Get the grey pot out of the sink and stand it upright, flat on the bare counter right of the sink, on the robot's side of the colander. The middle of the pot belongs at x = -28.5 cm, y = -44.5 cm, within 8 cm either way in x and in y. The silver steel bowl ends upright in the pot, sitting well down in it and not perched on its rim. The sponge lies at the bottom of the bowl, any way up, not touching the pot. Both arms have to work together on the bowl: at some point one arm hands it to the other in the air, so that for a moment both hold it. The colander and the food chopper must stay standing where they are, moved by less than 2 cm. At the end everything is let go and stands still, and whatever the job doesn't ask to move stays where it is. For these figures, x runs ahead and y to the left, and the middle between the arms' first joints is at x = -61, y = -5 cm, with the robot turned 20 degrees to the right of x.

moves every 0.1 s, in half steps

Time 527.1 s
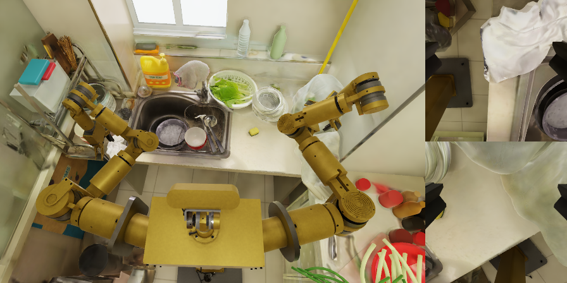C562 R611731395501597524573516434092e569691366 L374774379498600503503497600092e424722367

R483506504499502502500 L510500513503508499500
R468518508495504502500 L521500522505516498500
R444528515492508503500e445508470 L536498539508528497500
R424536520491510505500e433510463 L547496554510538496500e537476485
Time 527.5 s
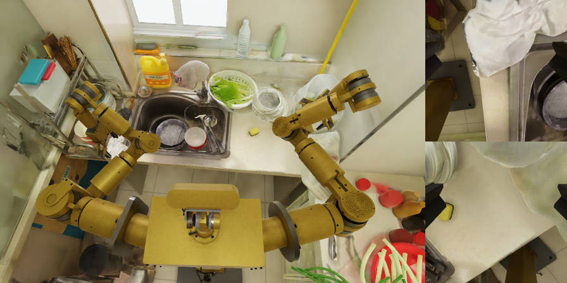C562 R603734398500597523568517428092e563692363 L378774386500600508518492598092e427721365

R399542523491506507500 L552496561512542497500e537476483
R401546524489508506500 L558496563512544497500
R403550524487510505500 L557498561512544497500
R405552525489510506500 L557500561512544497500
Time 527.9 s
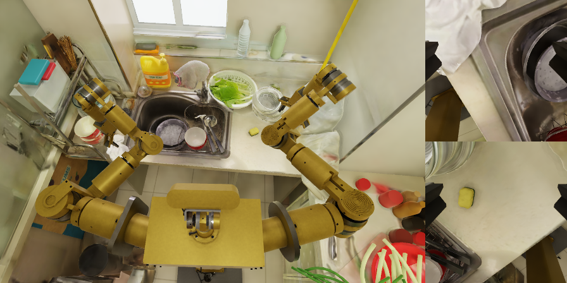C562 R582742404496598517559516421092e554697357 L388773400506598517548483586092e432719363

R409560527489508506494 L554510562512544497500
R412566528489508506494 L552520561512542497500
R419574529490506504487e496546494 L551536560510542496493
R425578529491506505491e504552500 L551546558510544498493
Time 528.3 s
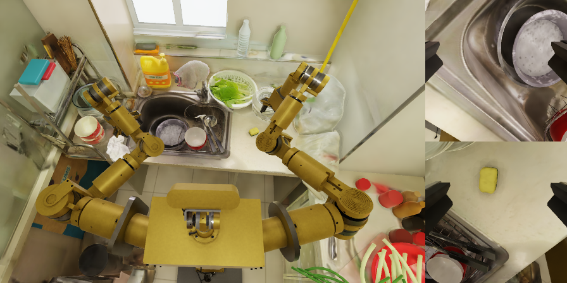C562 R564754412492599512552514416080e550703354 L399778414514596523573474564088e433722361

R446582530493506501486 L551552554510542498490
R451582529493504501491 L547554552510540496494
R460566518493502501490e515538506 L536544539508530497494
R474550511495500502495e523540512 L524534525505520498500e483534499
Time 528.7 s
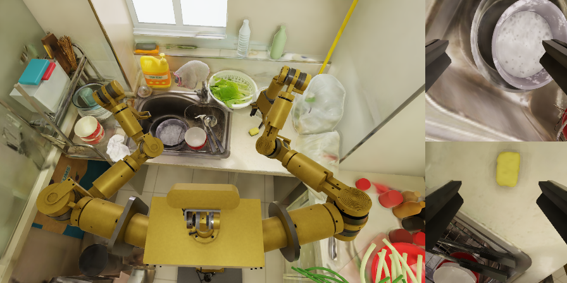C562 R554766417491599509548513413067e551709354 L407786424521594526585469543079e432726360

R499530508 L513518510503510499500e485526500
R503516499 L499510497
R502508496
R501506498
R501506498
R501506498
R501506498
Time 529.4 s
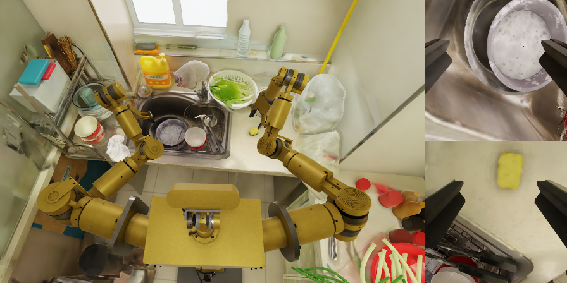C562 R554769418491599508549512413064e553712355 L409789426523594526587468538078e430730360

hold
hold
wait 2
R503520499500502500500 L506516496496498498487
R504542500500504500500 L512534492493498497487
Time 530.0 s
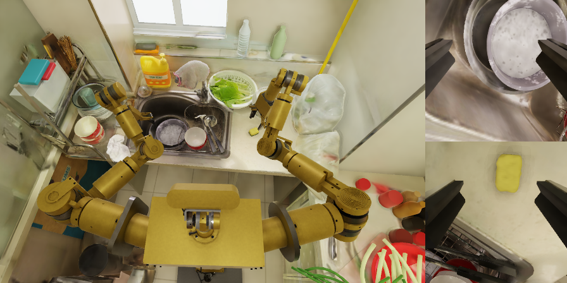C562 R554772418491599509548512413064e553715355 L410791425524594525586468539069e430731359

R504558495498506499500 L522560483487496495466
R505566493497506501500e523566497 L528578479483494493475
R502558494e532568501 L527580481487498495472e487544486
R516552498 L523576488491498496488e485548485
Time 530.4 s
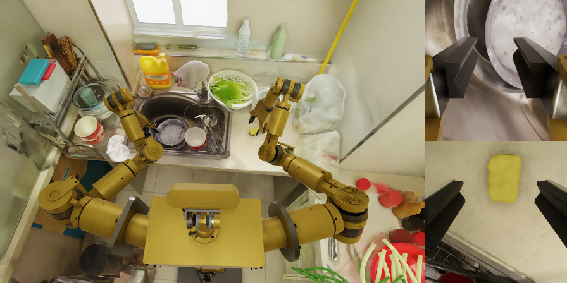C562 R554783418490599508545511412064e556725354 L415803423527595518584468544033e430736357

R507544499 L511572494494498500493
R501540498 L511564500
R501524498e525534502 L511554500
R502508496e531528509 L511544500
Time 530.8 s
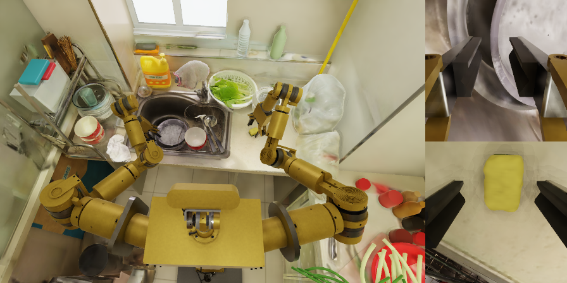C562 R554789418490599508545512411064e559731353 L418817423527595516583469546026e428743354

R513504501 L510540502e485528489
R504502502 L510538502e483530489
L502540501
Re523514507 L506536500
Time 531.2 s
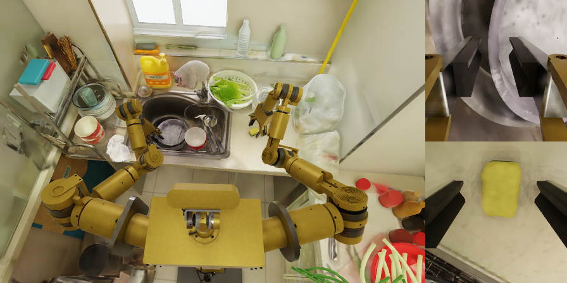C562 R554789418490599508545512411064e561732354 L420825424527595516583469546026e426747352

Re523514507 L503522499
R510504502 L501508498
hold
R496500498
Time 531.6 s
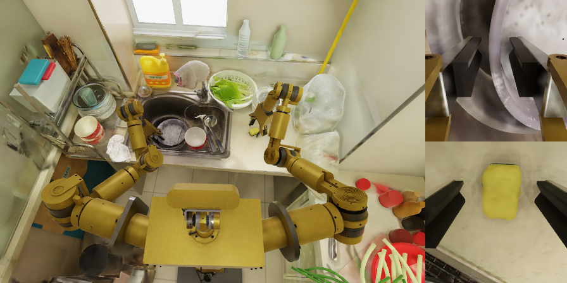C562 R555790418491599508545511411064e563733355 L420826424527595515583469546026e426748351

hold
hold
hold
hold
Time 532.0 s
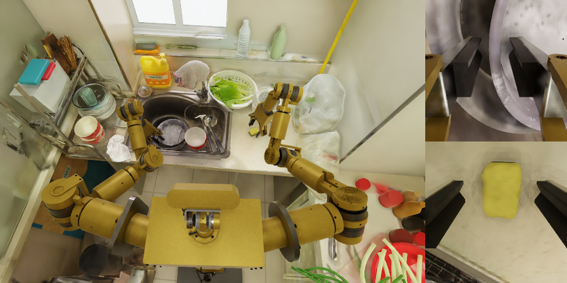C562 R555790418491599508545512411064e563733355 L420826424527595515583469546026e426748351

hold
hold
R500500500500500500462 L498500499500500500474
R500500500500500500462 L498500499500500500474
R500500500500500500474 L500500500500500500486
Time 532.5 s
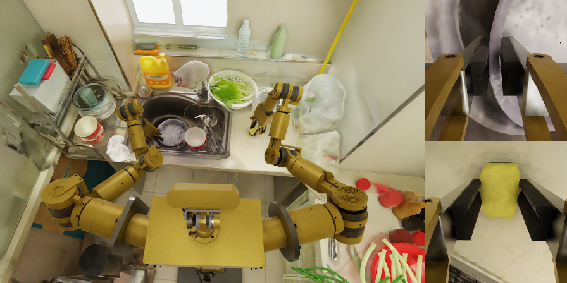C562 R555790418491599508545512411029e564734355 L421826425528595516583468546009e426748351

R498498499500500500494 L500500500500500500492
L501500498500502500492
L500500500500502500492
hold
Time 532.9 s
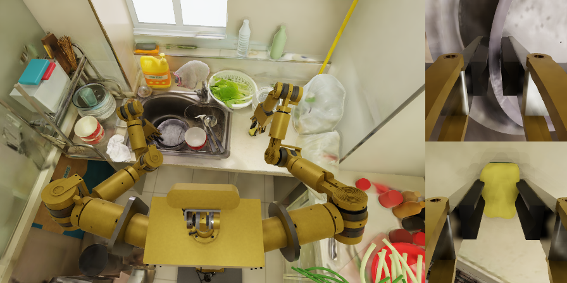C562 R555790418491599508545511411026e564733355 L421826425528595516583468546009e426748352

R503480493 L488486503
R504460484501500503500 L475472509
R508430475 L468458515
R513406469502502505500 L470450515
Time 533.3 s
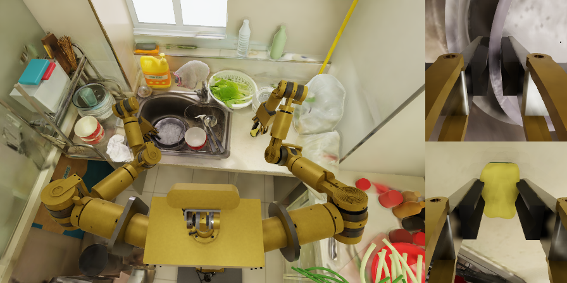C562 R556781412489599506545511411026e564731356 L416821425528595515583469545009e423745355

R514390467504502506500 L477434514
R517386466506502507500 L482420512e484472528
R515384465506498507500 L490402509504498495492e486468529
R513384464506496507500 L491392505505498493492
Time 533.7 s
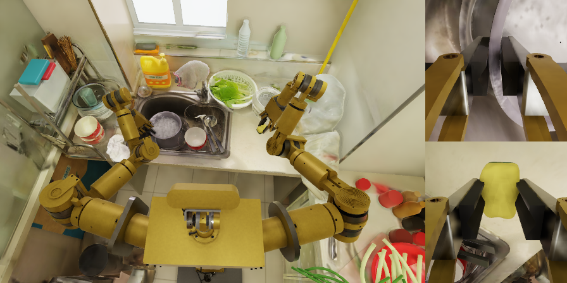C562 R561758404486599508546514412026e563720360 L413804425529594515583467546009e421739361

R486406470507480509500 L498380506506500492492
R466432477508464512500 L500374504508500492492
R471466488508460508500 L508374501508500492492
R469488496507458505500 L516376498508500490492
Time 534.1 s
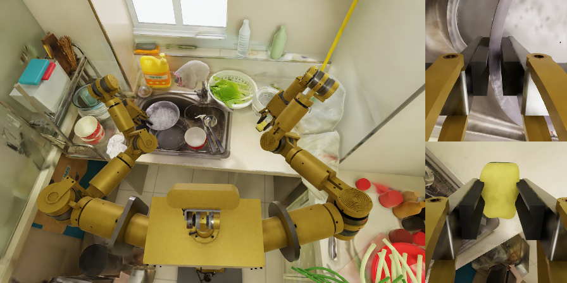C562 R557747400479597509563521425026e555707358 L414783424534592518581461544009e421728366

R472500499507458505500 L553406488508502492492
R472502499507458505500e490490494 L585434477504504495492
R472502499507458505500e490488494 L611466464501508498492
R469500496506456507500 L618484463502508501492
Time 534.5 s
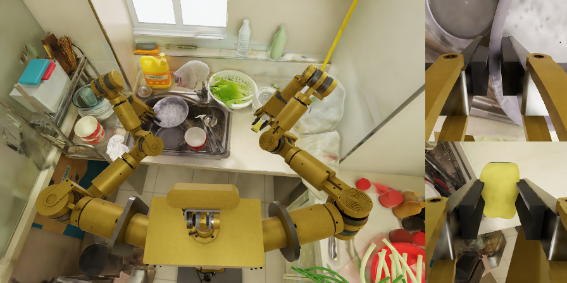C562 R551747400473596506582527450026e554706357 L428768420538590520580457543009e430721363

R473500497507456505500 L621494460502508501492
R475502498507458503500 L606510455500510504492
R475502498505458504500 L605508457500510504492
R475502498505458504500e496486498 L607504458501508503492
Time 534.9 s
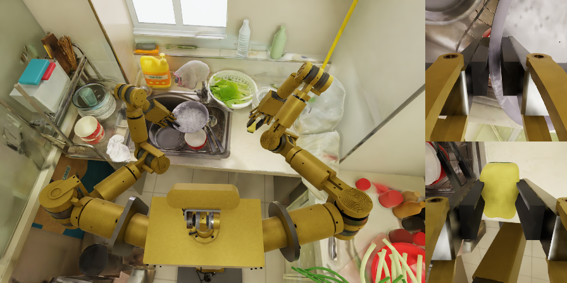C562 R544747399468595500594532485026e555705358 L456766411539590518581457539009e429734357

R477500499507460505500e494484498 L608502459499508502492
R471498497507460505500 L608502461499508502492
R478500500506470502500 L607502462501508503492
R485500500504478502500 L608500461501508503492
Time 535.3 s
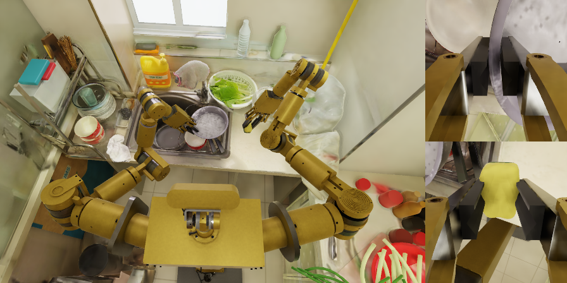C562 R539747399466594496593535511026e555703358 L480766403540590516583456535009e428736356

R494500500502488501500 L608498461501508503492
L608498461501508503492
L603496465502506501492
L598496468502506501492
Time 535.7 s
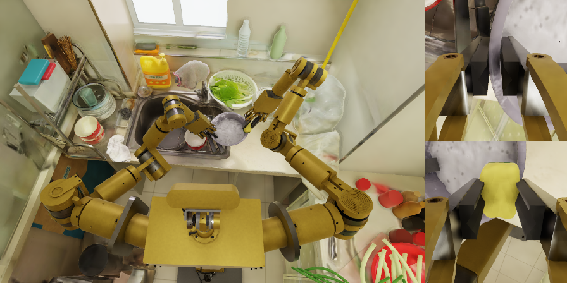C562 R539747399465594495593535514026e555703358 L504766394541590514584457531009e429731357

L573498476
L551498487
L526496496e498474510
L504496502e494488508
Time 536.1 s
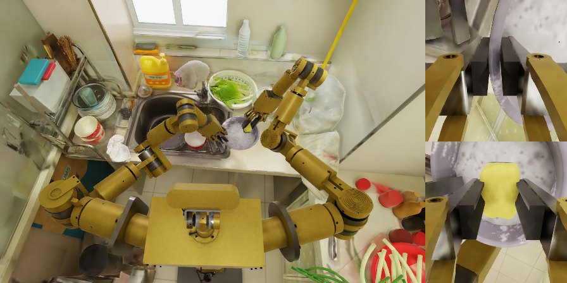C562 R539747399465594495593535514026e555703358 L513765390541590513585457530009e431725358

L497498503
hold
hold
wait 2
R492520494
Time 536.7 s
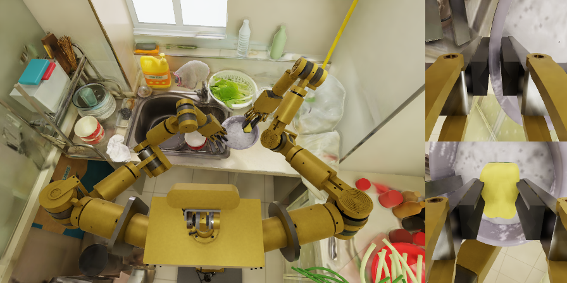C562 R538747399465594496593535514026e555704358 L513765391541590514585457530009e430724359

R484538491
R476558485
R472568484
R478560486
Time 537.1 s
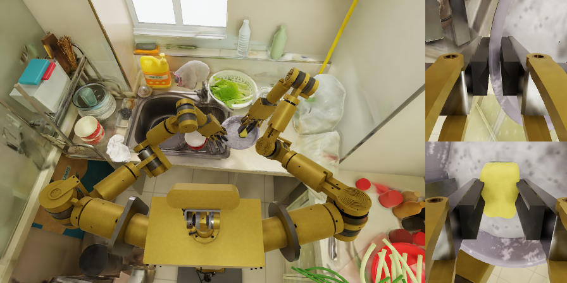C562 R535757398465594496593535514026e551711354 L513765391541590514585457530009e430724359

R484546491
R487538495
R490536494
R493520495497500501521e507524499
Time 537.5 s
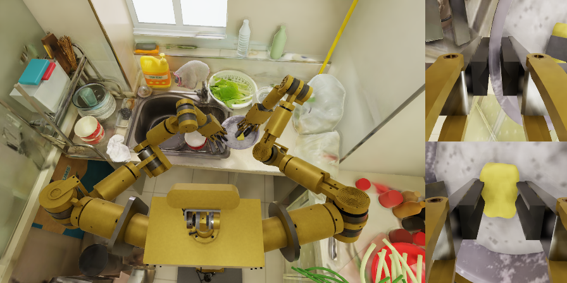C562 R532765397465594495592535514030e549717351 L513765391541590514585457530009e430724359

R497506497497500501521e511514505
R506504502501500498514
hold
hold
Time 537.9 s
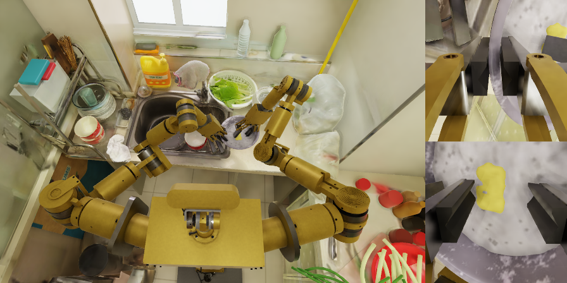C562 R532766397465594495593535514046e550718352 L513765391541590514585457530009e430724359

hold
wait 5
R504476500
R511454500
R531424509
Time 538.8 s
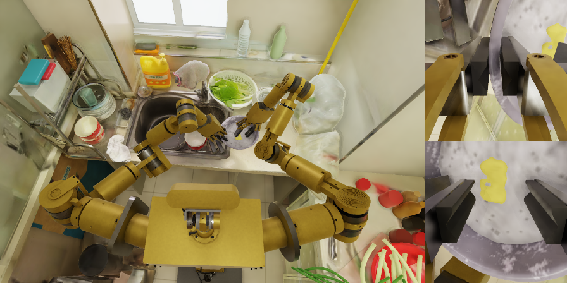C562 R534760396465594494593535514046e552715354 L513765391541590514585457530009e430724359

R546404510
R577432519503502497495
R599470522504502495495
R586506517502504494493
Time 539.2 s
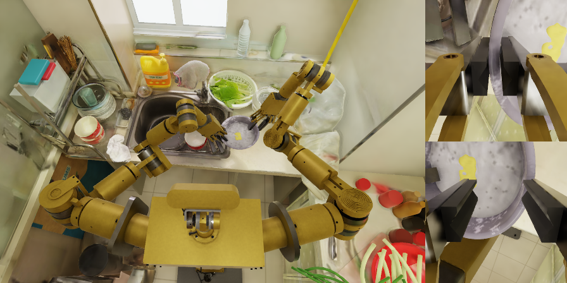C562 R549750398468595495593532515041e559707360 L513765391541590514585457530009e430724359

R558524511
R524544506
R496554500e472524479
R483554495e461520473
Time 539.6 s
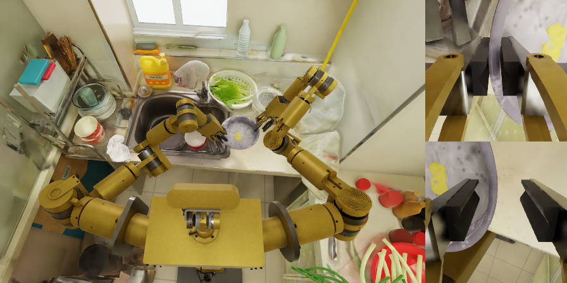C562 R554757401469595497594531514039e559710360 L513765391541590514585457530009e430724359

R475548492
R487530495500498500461
R495510496500500500461
R500500500500500500475
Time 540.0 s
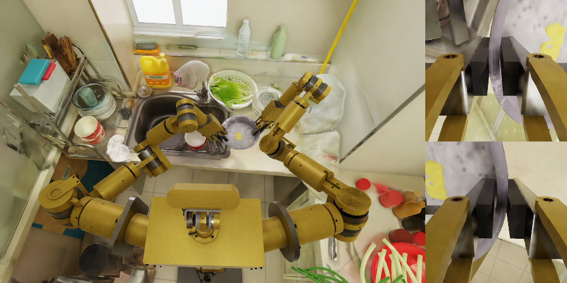C562 R551763399468595497594532514010e556714357 L514765391541590514585457530009e430724359

R500500500500498500491
R500500500500500500491
R502500501500500500492
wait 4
L500500500500502500526
L500502500500502500526
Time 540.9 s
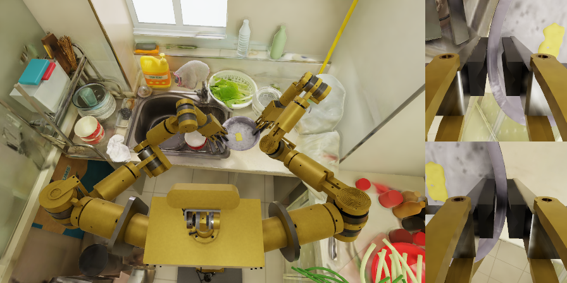C562 R551763399469595497594531515008e556714357 L514765391541590514585457529021e430724359

L499500502500500500521
hold
hold
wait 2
L493482497
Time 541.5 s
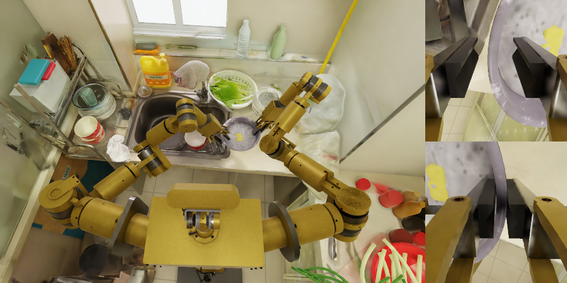C562 R552763400469595497594531515008e556714357 L513765391541590514585457529033e430724359

L483462495
L462440497500498500500
L442428499499496502500e467452536
R507492505 L417458517498494504500e445470542
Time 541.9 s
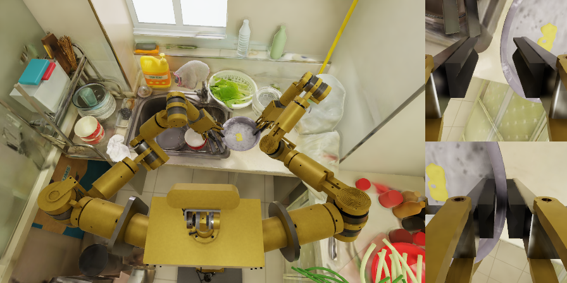C562 R552763400469595496594531515008e556713358 L504754389540591513586458531033e426718363

R511484509 L390494540499490508500
R521470517501500503493 L382514537496486509500
R529462523 L386516534496486509500
R540452530499500502493e530438526 L386516534494488508500
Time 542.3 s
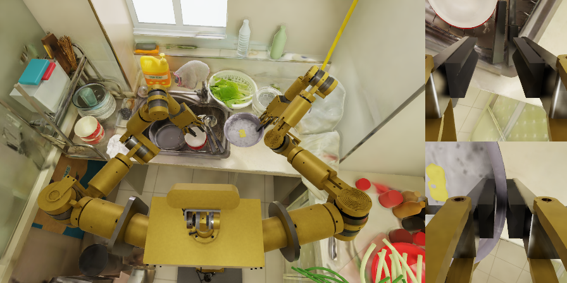C562 R555759402468595496594532514008e560710361 L483755396533593514585465538033e416720369

R543444533498500504493e534424527 L386516534494488508500e426508525
R540434534 L385516536494486508500e423506522
R545436536500500504493 L380516538496486509500
R547438537500502504493 L381514535496486509500
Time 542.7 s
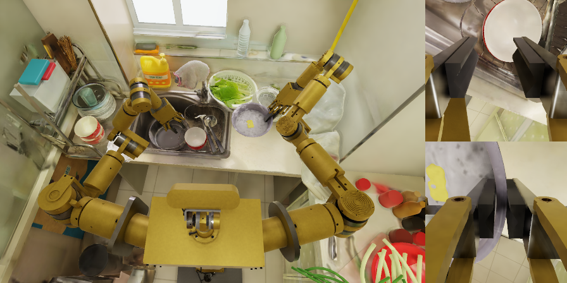C562 R565746410465594494593535514008e570694367 L456759403524596513583473548033e400721373

R548438535500502504493e558420516 L384516534494486508500
R541446530e554426510 L384518534494488508500
R530450526500500504493 L382520533494488508500
R525464517 L387534533497486507500
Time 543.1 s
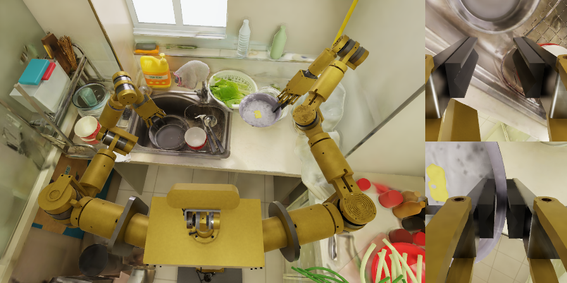C562 R572736415463593494592537513008e581681369 L432763410517598511581480555033e387723374

R522472514 L392548530497486507500
R512486507 L413564522495490507500e427526489
R506494502 L430572516496492505500e435530484
L443582511496494505500
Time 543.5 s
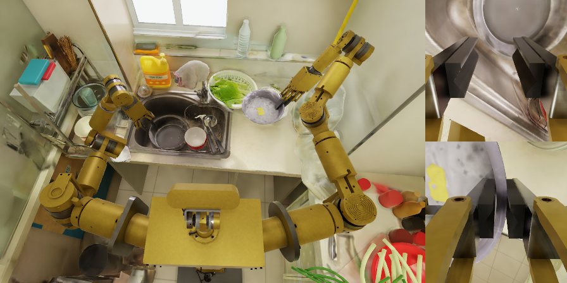C562 R575734417463593494592537513008e585678370 L416776415513599510578484561033e374729372

L460588507497496503500
L473592502
L481594499
L486596496
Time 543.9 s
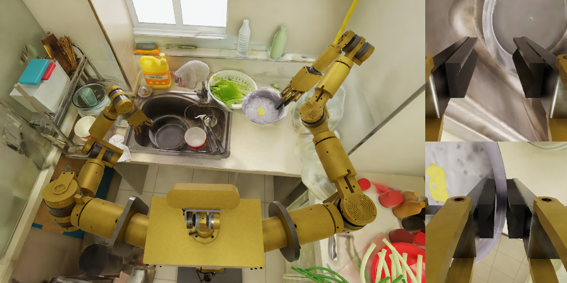C562 R575734417463593494592537513008e585678370 L412794416513599509577484562033e368739366

L489596495e499558465
L492580494e506548470
L499564491
L498534495
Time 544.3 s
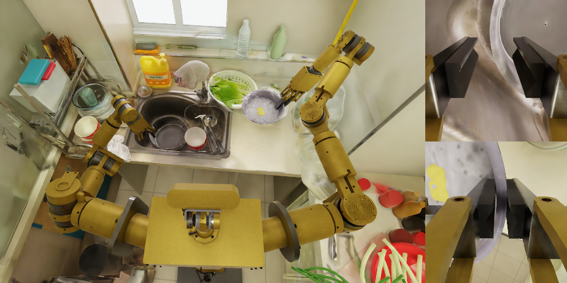C562 R575734417463593494592537513008e585678370 L410808416512599509577485562033e367748361

L498512495
hold
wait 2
L504522500503494499500
L511542500503486497500
